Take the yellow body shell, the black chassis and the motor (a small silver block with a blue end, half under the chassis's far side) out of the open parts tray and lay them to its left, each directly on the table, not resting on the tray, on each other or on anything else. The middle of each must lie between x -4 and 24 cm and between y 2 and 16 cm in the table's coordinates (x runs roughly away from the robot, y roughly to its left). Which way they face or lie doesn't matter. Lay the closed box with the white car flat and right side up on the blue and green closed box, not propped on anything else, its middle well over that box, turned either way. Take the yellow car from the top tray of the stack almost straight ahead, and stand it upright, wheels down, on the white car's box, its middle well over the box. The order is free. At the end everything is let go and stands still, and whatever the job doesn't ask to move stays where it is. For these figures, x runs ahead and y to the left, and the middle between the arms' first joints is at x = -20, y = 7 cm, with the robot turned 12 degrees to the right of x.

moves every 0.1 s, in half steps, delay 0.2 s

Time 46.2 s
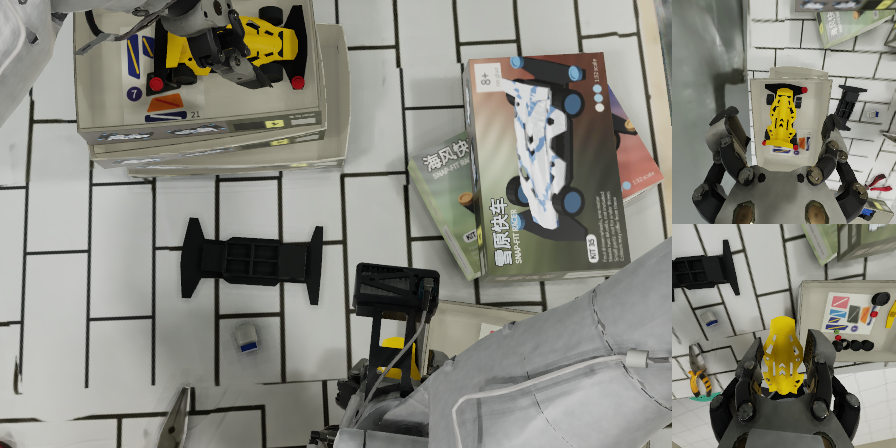C576 R513716267504592540600500491056e563606273 L485687341544588515511511401106e422625262

R440512485500488500490
R426514481500484502490
R451510487500490502490
R465528490
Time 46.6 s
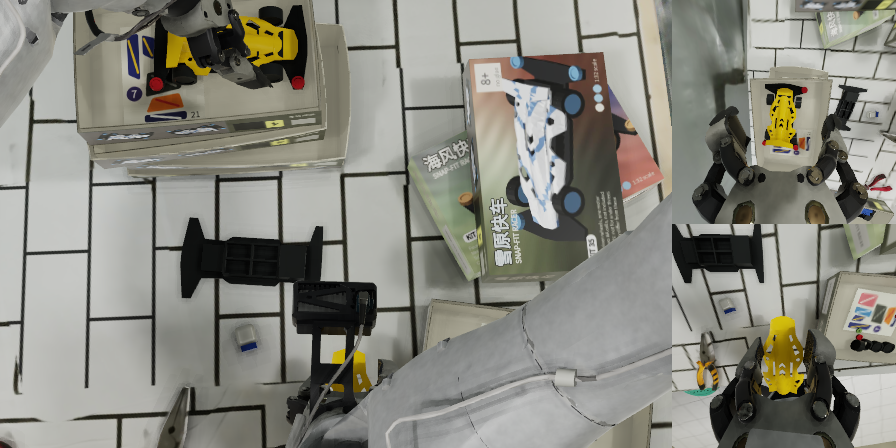C576 R502717264500592540600500500056e555610271 L485687341544588515511511401106e422625262

R461548491
R460556487
R472554489
R483552493e490556486
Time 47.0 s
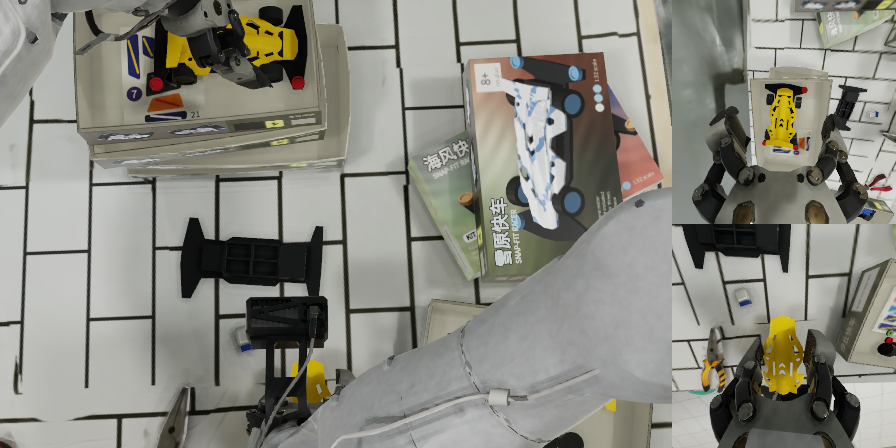C576 R493724262498592540600501502056e548616269 L485687341544588515511511401106e422625262

R493542495e502550490
R499534496
R500520498500500500522
R502508500500498500522
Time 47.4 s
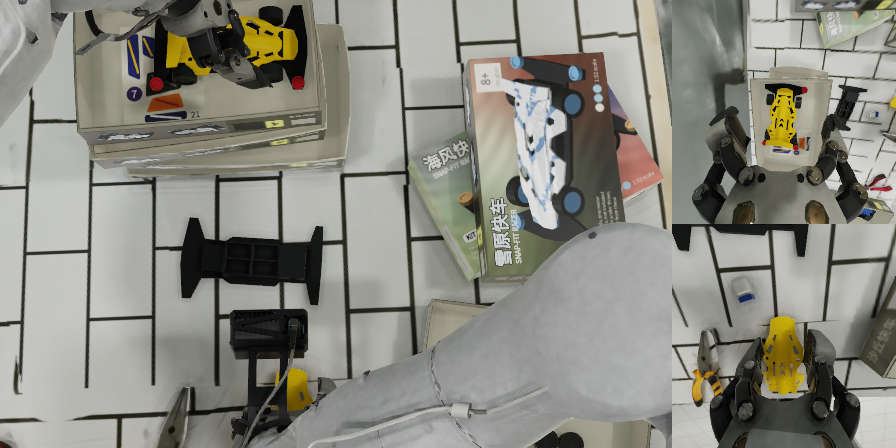C576 R490733261498592540600501502056e545625267 L485687341544588515511511401106e422625262

R498502498500498500518
R500500500
hold
hold
